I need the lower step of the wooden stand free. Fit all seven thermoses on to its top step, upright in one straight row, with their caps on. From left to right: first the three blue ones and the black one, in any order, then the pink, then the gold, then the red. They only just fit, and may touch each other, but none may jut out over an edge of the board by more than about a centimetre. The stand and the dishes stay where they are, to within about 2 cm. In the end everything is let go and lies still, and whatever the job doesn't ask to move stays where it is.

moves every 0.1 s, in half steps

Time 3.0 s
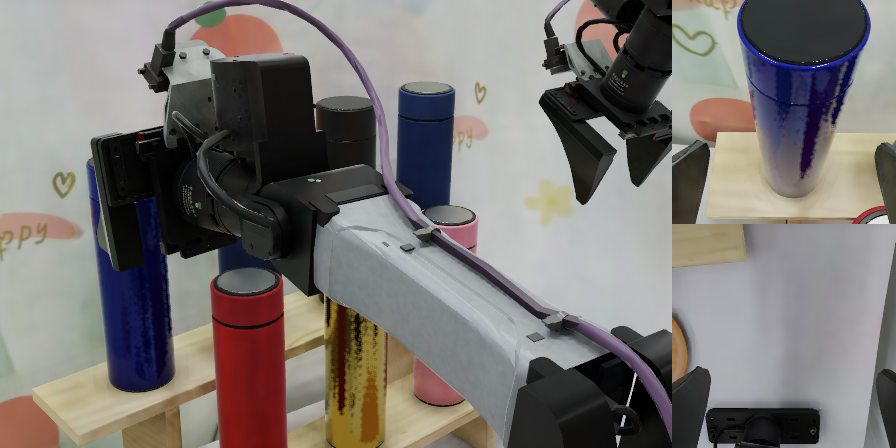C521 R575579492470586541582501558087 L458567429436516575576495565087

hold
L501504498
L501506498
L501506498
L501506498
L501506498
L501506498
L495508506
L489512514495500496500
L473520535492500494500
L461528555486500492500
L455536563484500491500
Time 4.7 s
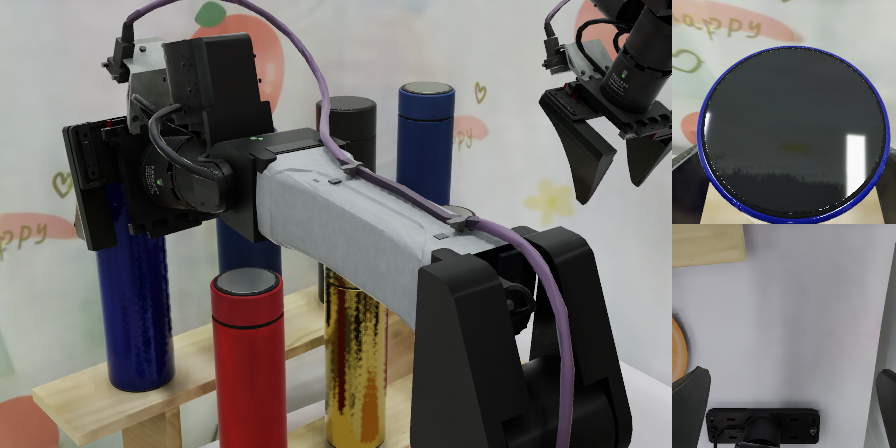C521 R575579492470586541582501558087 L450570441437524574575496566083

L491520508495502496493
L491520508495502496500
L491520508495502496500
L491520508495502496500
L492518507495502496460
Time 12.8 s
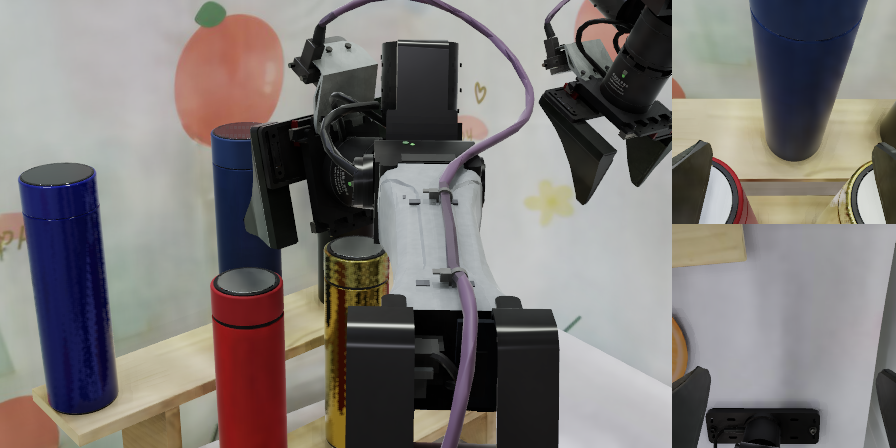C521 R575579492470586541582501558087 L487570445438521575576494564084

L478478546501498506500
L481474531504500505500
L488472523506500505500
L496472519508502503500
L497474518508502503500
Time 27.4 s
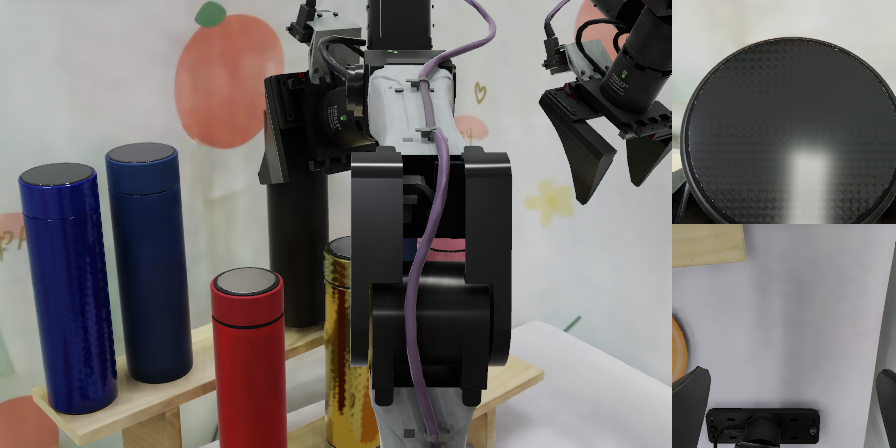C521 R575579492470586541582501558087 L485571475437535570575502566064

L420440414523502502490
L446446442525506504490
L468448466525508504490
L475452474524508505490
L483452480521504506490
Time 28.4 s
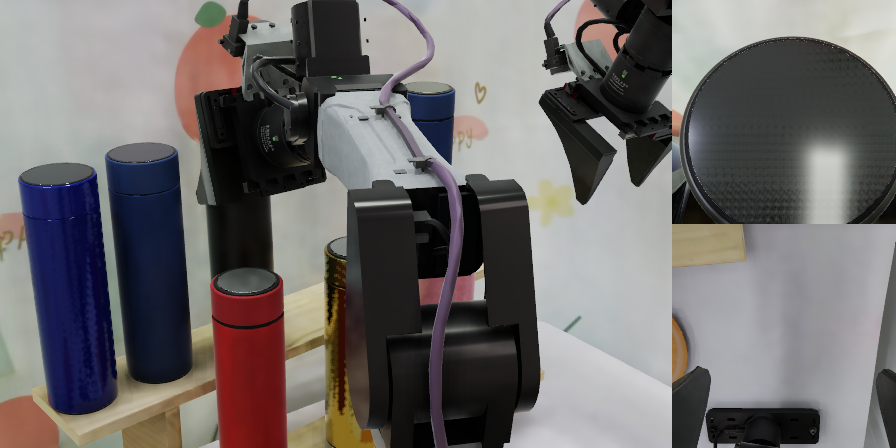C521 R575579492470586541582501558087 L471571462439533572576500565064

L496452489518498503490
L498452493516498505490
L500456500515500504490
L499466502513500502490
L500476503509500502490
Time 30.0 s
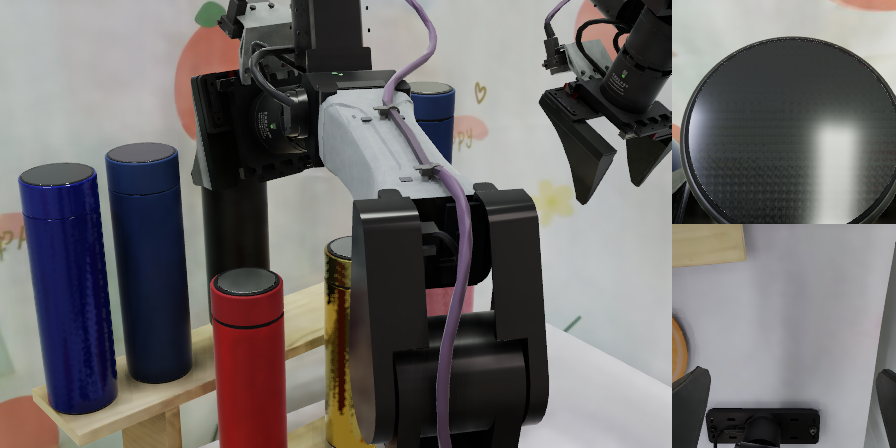C521 R575579492470586541582501558087 L471565461438527574576497565064

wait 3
L498508499
L497514498
L492526497
L488540496
L488548496
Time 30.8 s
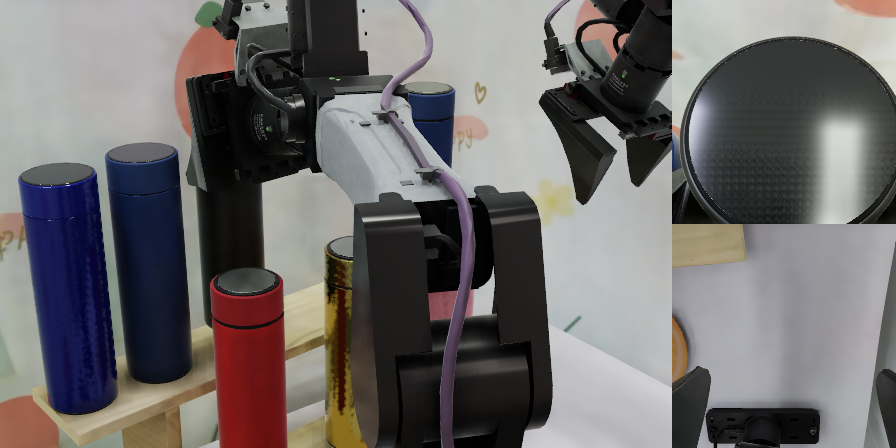C521 R575579492470586541582501558087 L469566460437525573575496566064

L490550497
L493544500
L496536499
L498528499
L500524500
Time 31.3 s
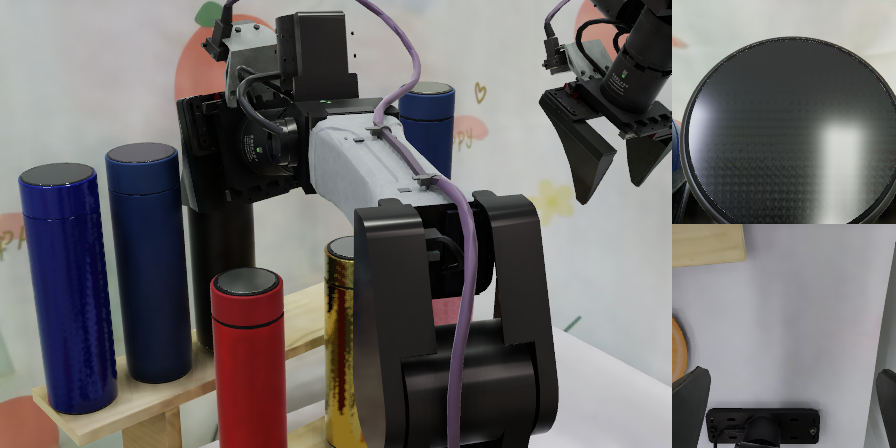C521 R575579492470586541582501558087 L467570459436526573575496567064

L502522501
L502524501
L501528498
L501528498
L501524498
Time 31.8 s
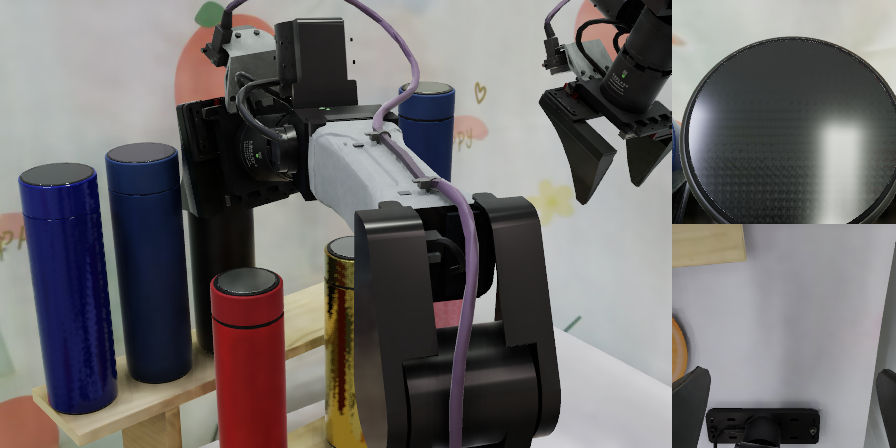C521 R575579492470586541582501558087 L467571459437526573575496566064

L502514501
L502510501
L500510500
L500510500
L500510500
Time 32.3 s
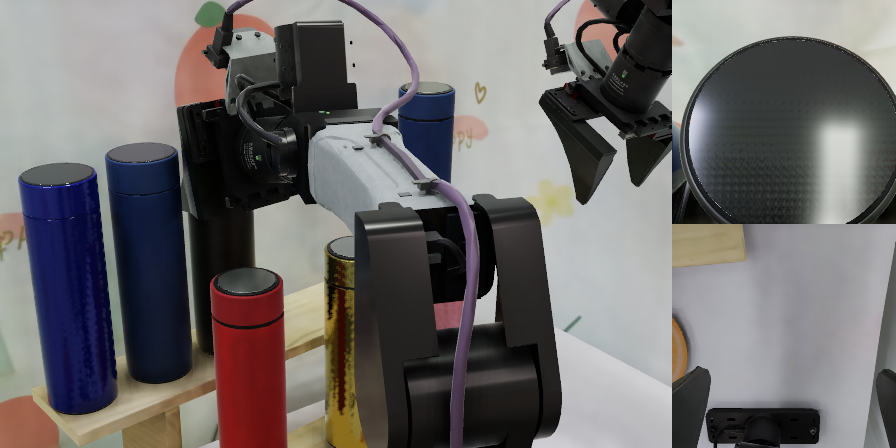C521 R575579492470586541582501558087 L467571459437525574576496565064

L500510500
L500510500
L500508500
L500508500
L500508500
L500508500
L500508500497498498514
L500508500497498498509
L500508500497498498508
L500508500
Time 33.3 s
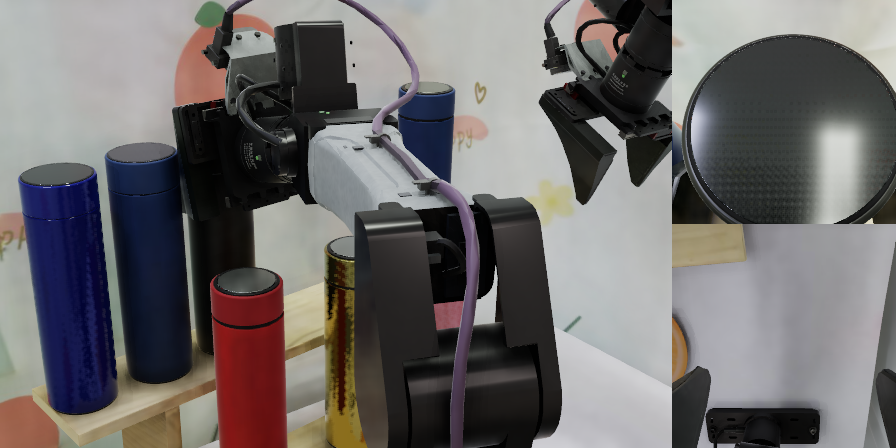C521 R575579492470586541582501558087 L467571459437525574576496565073

L500508500
L500508500
L502508501
R490496500505500504500 L515510484494498498500
R481492498511498508500 L530514467491494496500
R458482499526498519500 L547502441492494497500
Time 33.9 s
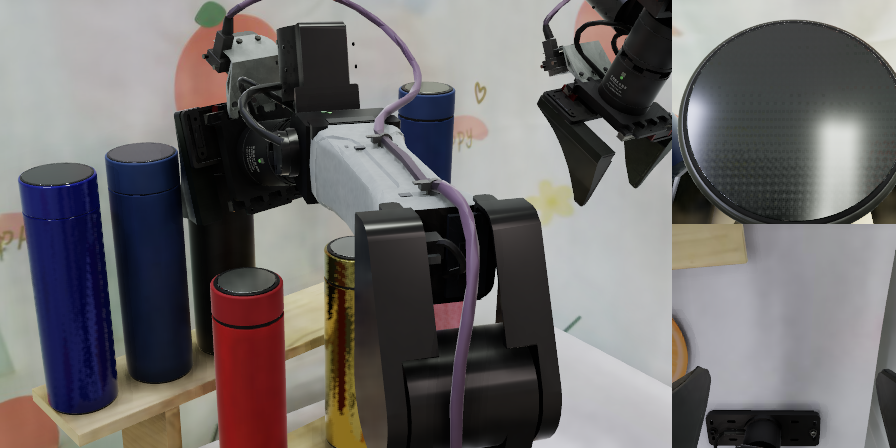C521 R574580492469585542581501558087 L469573458437528573575496566072

R435468496540496530500 L563484417496494499500
R418448499553496540500 L549472382497494500500
R411436508559498547500 L530474360494494501500
R408434518563502550500 L482492351492494501506
R408434526563504550500 L448510353489496502506
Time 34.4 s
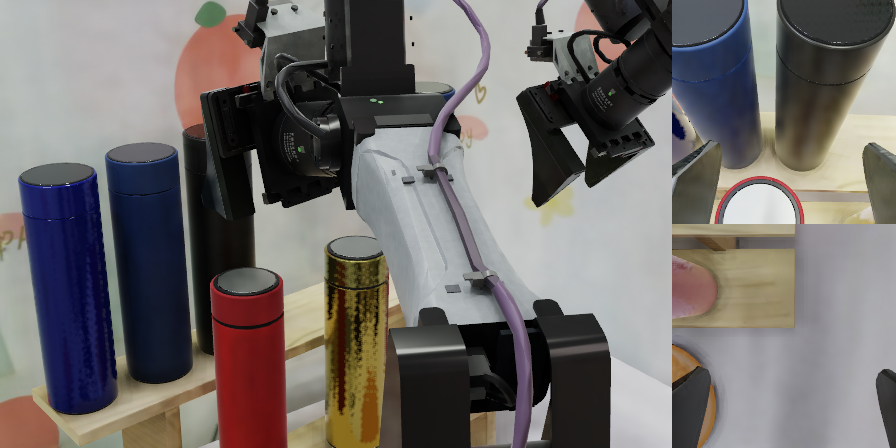C521 R560577486449564557576502565087 L475562435436523573573492567076

R410428530563506550500 L433522369487500500507
R413420532564508551500 L445526393486510502500
R421414531564510551500 L470528420484522501505
R430410527563512553500 L479530434484526501500
R450412527555514549500 L489528444486526499500
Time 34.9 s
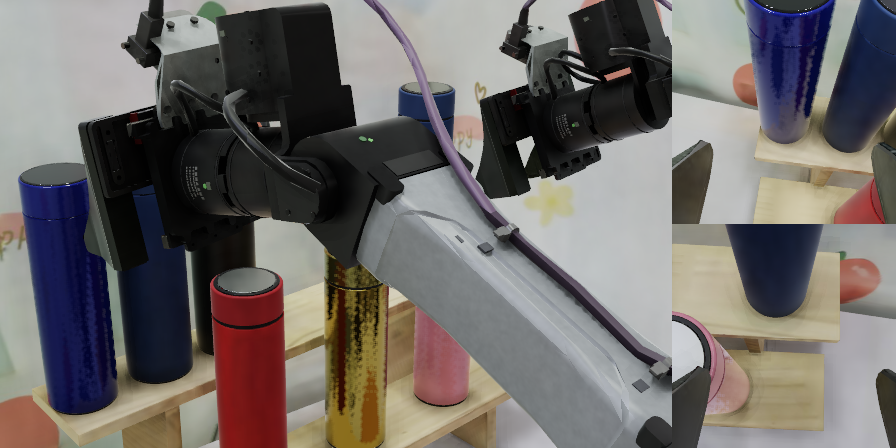C521 R544574485437533570574497568087 L459561410429522566567494574084

R465416526548514546500 L493528450488526499500
R469424531533512535500 L501524463490526497500
R463432532522508527500 L503520472491526498500
R461446535514502518500 L516518495494526498500
R458462539506498512500 L520512507496524499500
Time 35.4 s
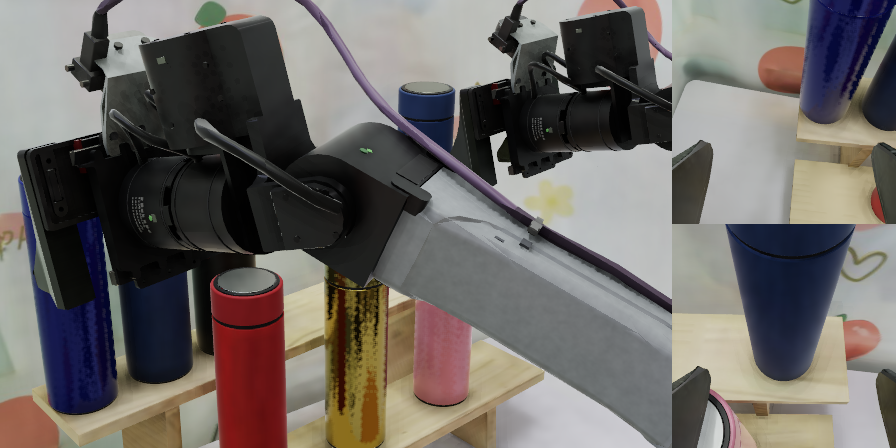C521 R538571489437519575576497565087 L454562400431525568570495572084

R472458527506498512500 L521510516496520499500
R484450515509498514500 L516510512496516499500
R491448506511496516500 L512508507497510500500
R492448504511496516500 L511506506497508500500
R492450504511496516500 L506508502497506500500
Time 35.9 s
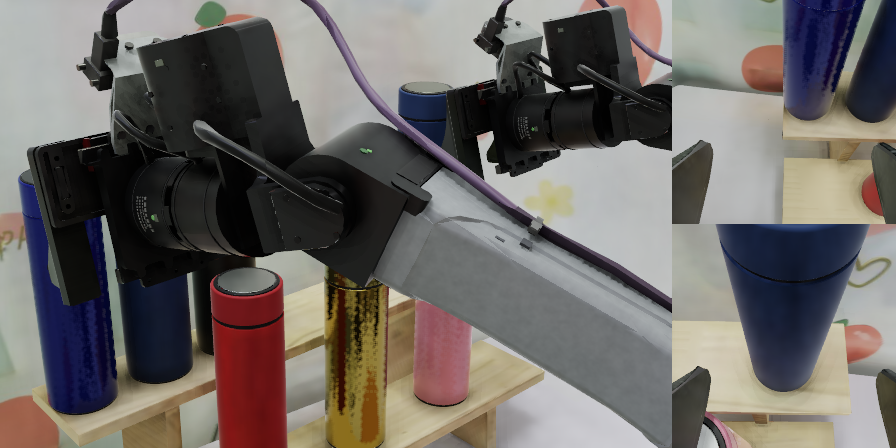C521 R536572492437520575576497565087 L456563402436525572574495567084

R492450504509498514500 L503508502
R493454502509498514500 L502506501
R496466502507498510500 L498506499
R499486502504498505500 L498506499
L498506499
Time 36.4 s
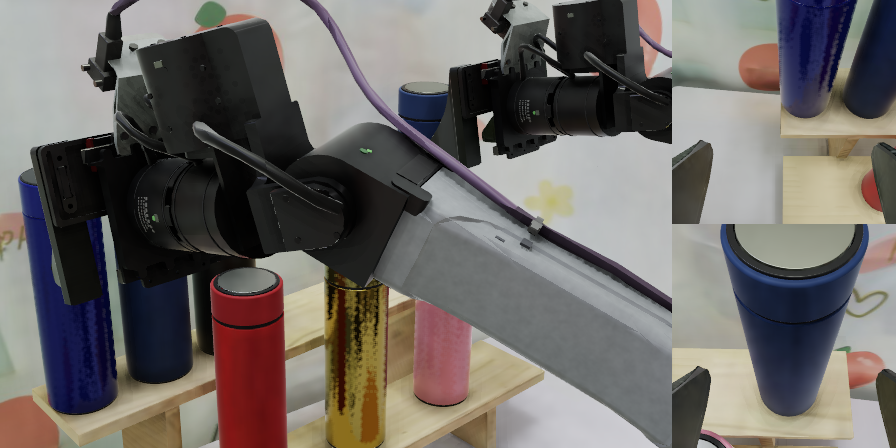C521 R535566493435512575575499566087 L457563402438526574576496565084

L498504499
R502502497 L498504499
R502502497
hold
R502502497
hold
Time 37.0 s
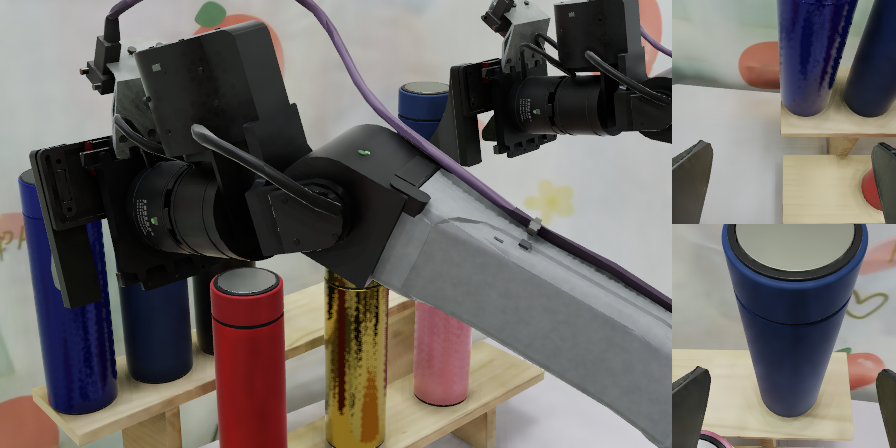C521 R535565492434511575575500566087 L457564402438526574575496566084

R501504498
R501506498
R500506500
R500506500
R495506506
R488508513497502498500
R471510531494502495500
R457514547492502494500
R449522557490502493500
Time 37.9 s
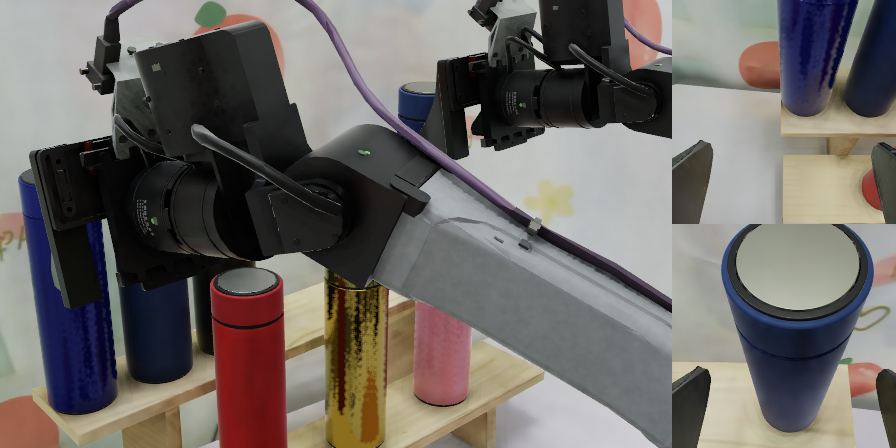C521 R531565496435513575576499565087 L457564402438526573575496566084

R452530557489500492500
R461524545489500494500
R469516534491500496500
R481514518492498497488
R489514512492498497488
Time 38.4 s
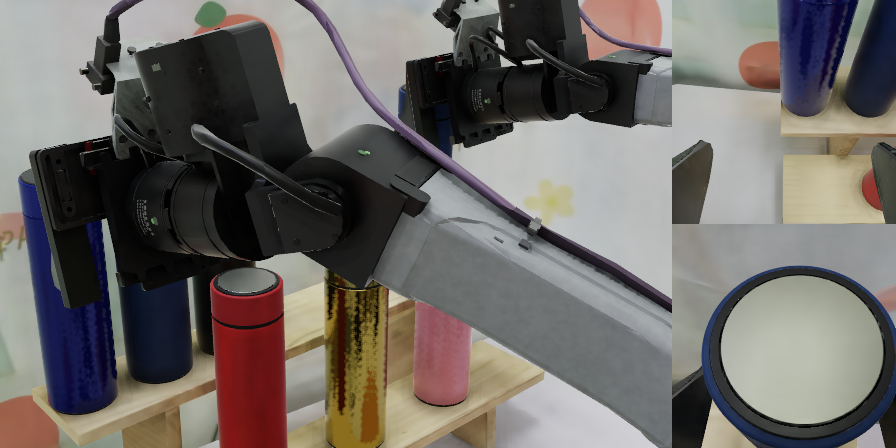C521 R525567503435517575575499566079 L457564402438526573575496566084

R494518508492500497492
R494518508492500497500
R494520508492500497500
R494520508492500497500
R495518506494500498460
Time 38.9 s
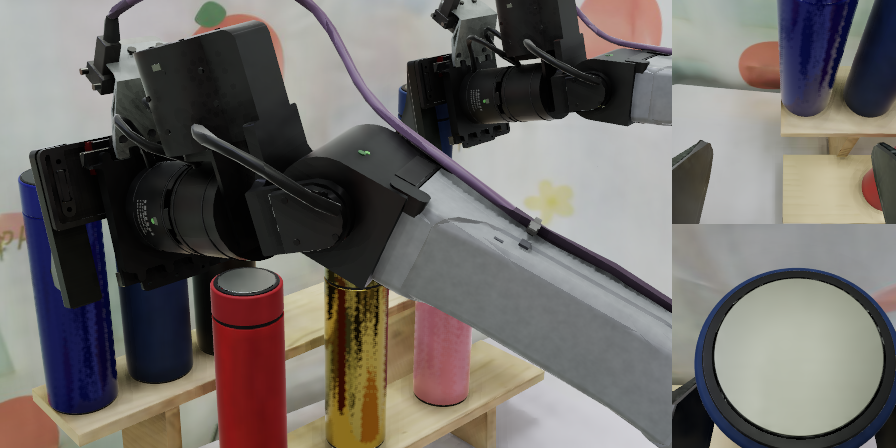C521 R525568504435518574575500566070 L457564402438526573575496566084

R496512505497500498460
R497504500498500499460
R497504500498500499460
R498504499498500499460
R498488499
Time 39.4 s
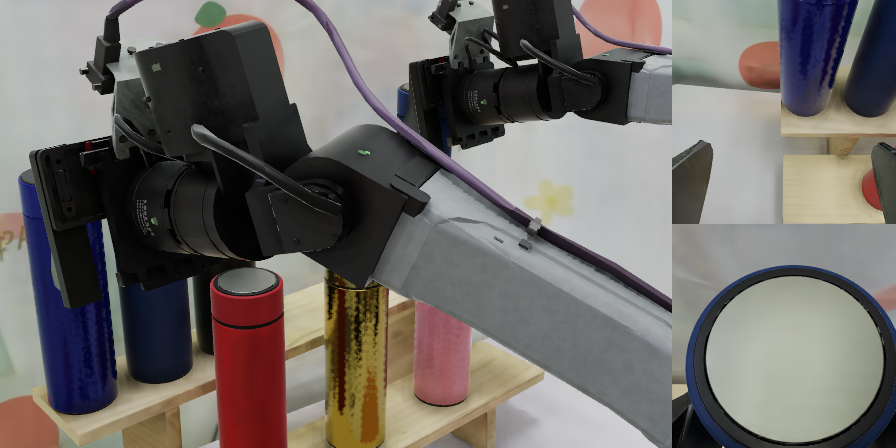C521 R525568504436519574575500566064 L457564402438526573575496566084

R500470497
R489442484
R479416472503500502490
R449418441505502506490
R422430414508502509490
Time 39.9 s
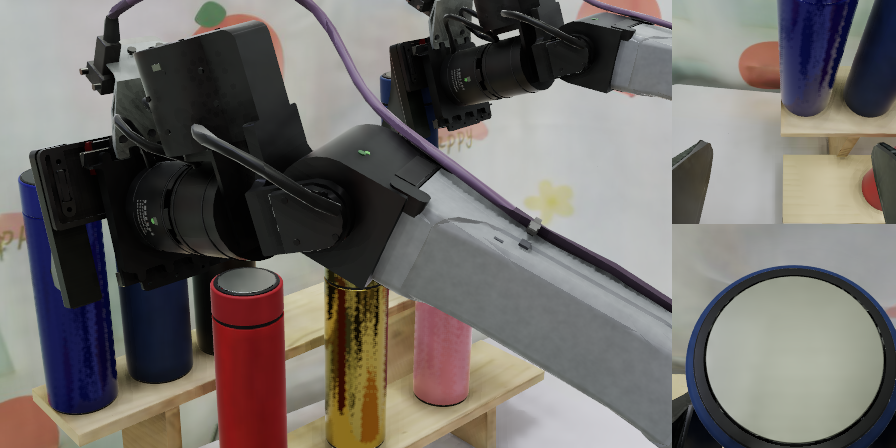C521 R518563498434526570573500569064 L457564402438526573575496566084

R412452404507506508490
R415466413506512505490
R431468433508518506490
R442464444510522507490
R456460462510522513490
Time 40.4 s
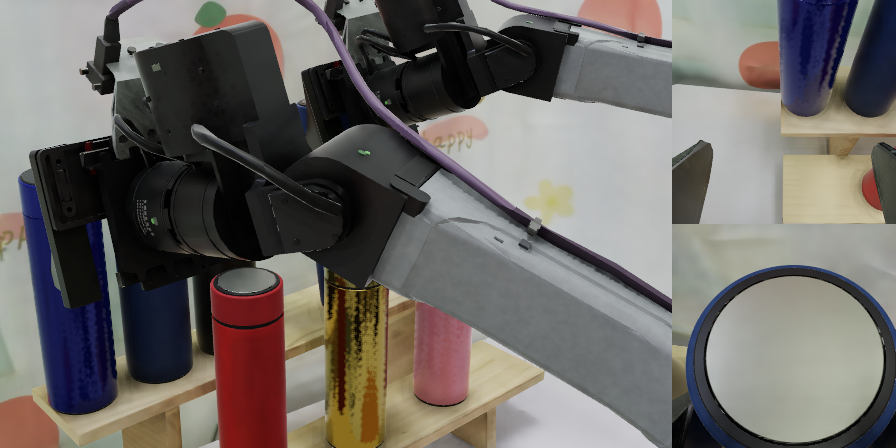C521 R498566479432531566569497573064 L457564402438526573575496566084

R462458477511522518490
R470462490512520521490
R468462496512520527490
R476450502512516527490
R485450506511514526490
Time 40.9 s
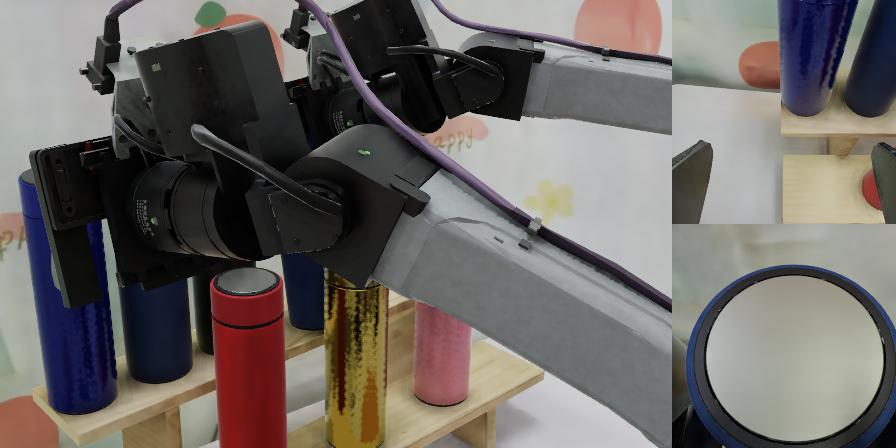C521 R490568472434529569572496570064 L457564402438526573575496566084

R494450511510512523490
R497450510510512520490
R497450510510512520490
R499452512510512520490
R498452509508510519490
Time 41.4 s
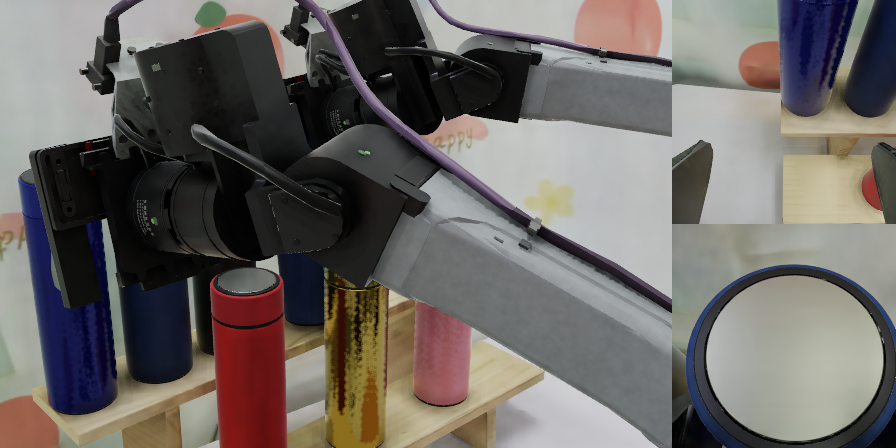C521 R490567473435526572574497568064 L457564402438526573575496566084

R498458506507506518490
R499468504505504514490
R500474500503502510490
R503484500
R504490498
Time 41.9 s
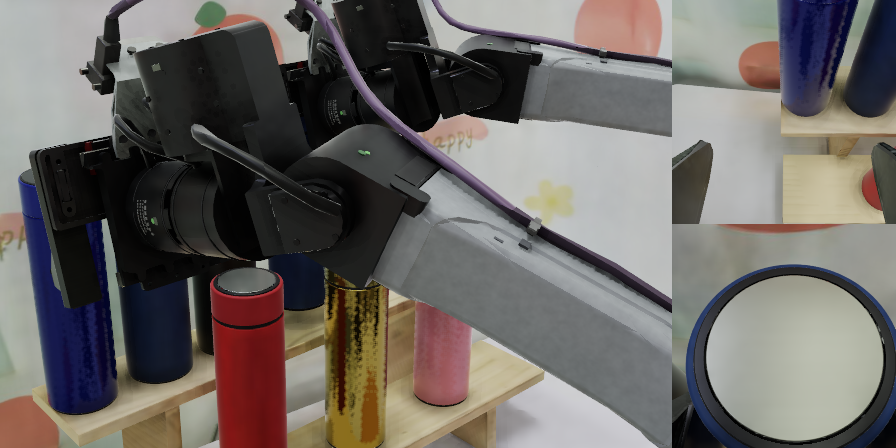C521 R489563474436520574576500565064 L457564402438526573575496566084

R504492498
R504492498
R504492498
R504492498
R504492498
R504492498
R504492498
R504494498
R504494498
R504494498
R504496498
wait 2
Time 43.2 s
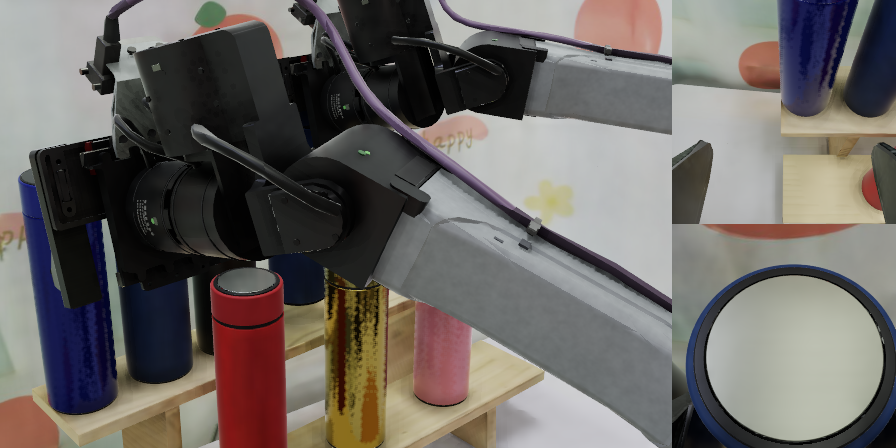C521 R489562474436519574576501565064 L457564402437526573575496566084

R498504499
R498506499
R498506499
R498508499
R497506500
R494516498
R492528497
R489538494
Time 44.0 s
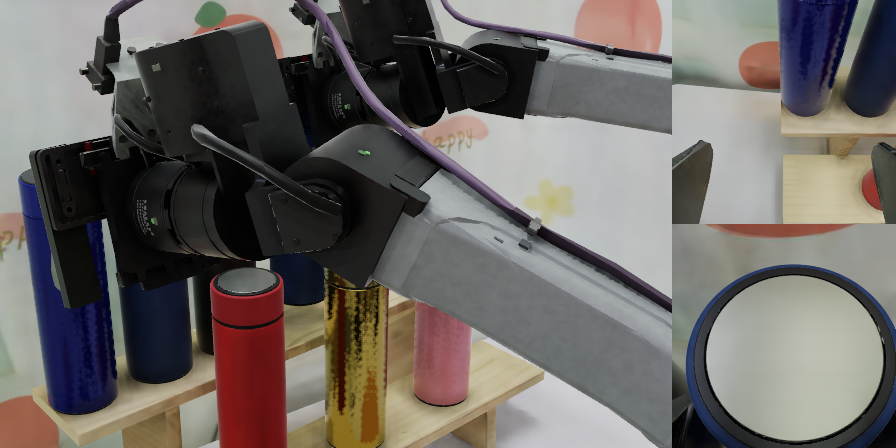C521 R490562474436520574576500565064 L457564402437526573575496566084

R483548492
R480542490
R480532490
R482520494
R486516499
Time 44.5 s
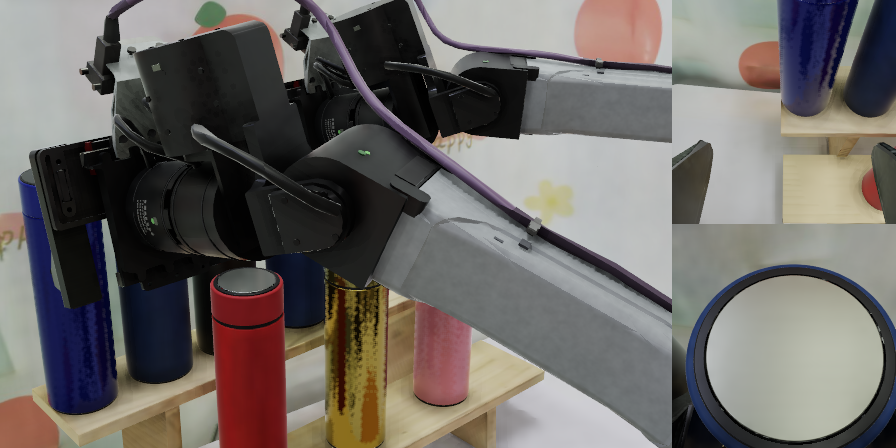C521 R488567472435521573574499567064 L457564402437526573575496566084

R490514503
R492516504
R493518502
R493518502
R493516502
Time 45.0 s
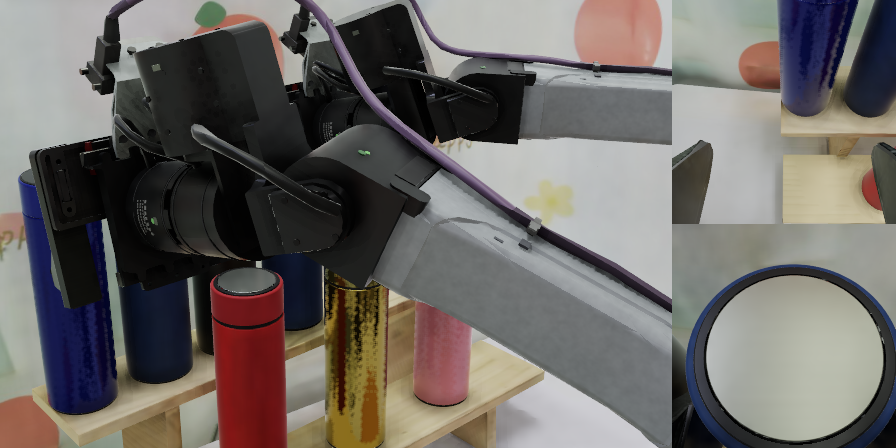C521 R487568472435520573574500567064 L457564402437526573575496566084

R496510502
R498506503
R499508504
R500508503
R500506503
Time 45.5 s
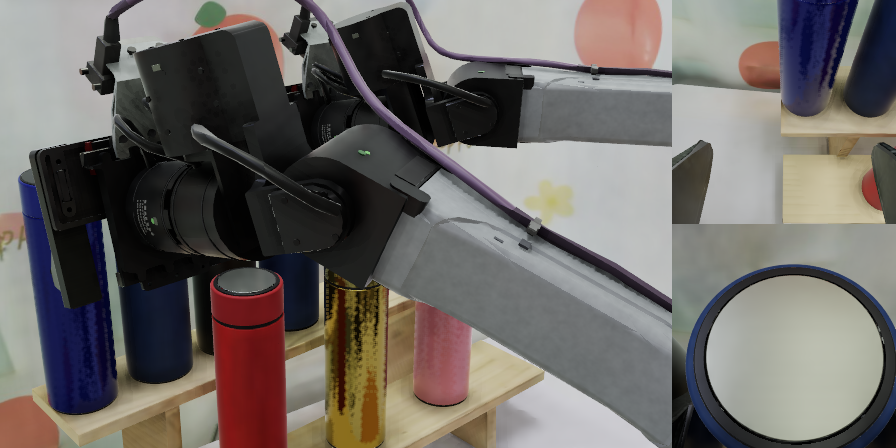C521 R487568472435519574575501566064 L457564402437526573575496566084

R499508502
R499506502
R497506500
R497506500
R497506500
R497506500
R497506500500498497514
R497506500500498497509
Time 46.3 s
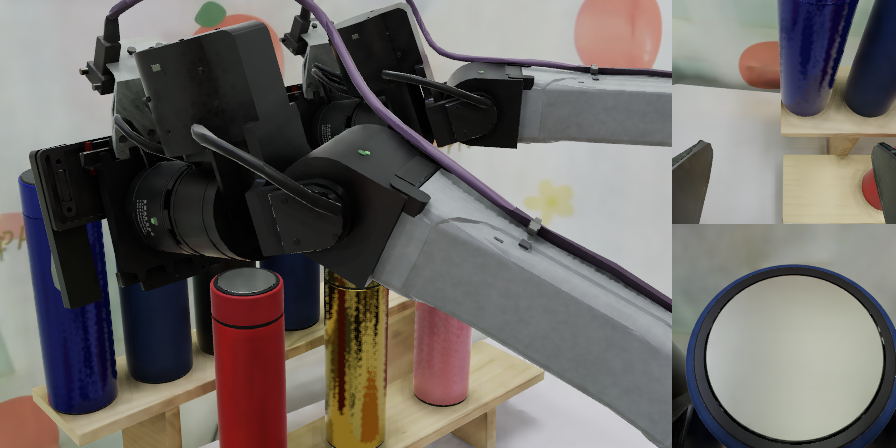C521 R487568472435519574575501566069 L457564402437526573575496566084

R497506500500498497508
R501512498
R503514500500498493500
R503514500500498493500
R503514500500500493500
R522506487499500492500
R542498474500500490500
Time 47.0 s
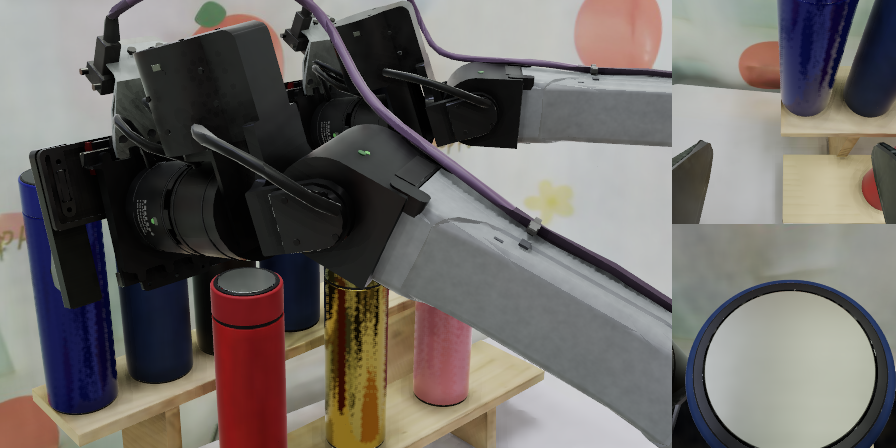C521 R487568472435518574575502566073 L457564402437526573575496566084

R562490451499500492500
R581478433
R609466425
R631464426
R650484448498506499500
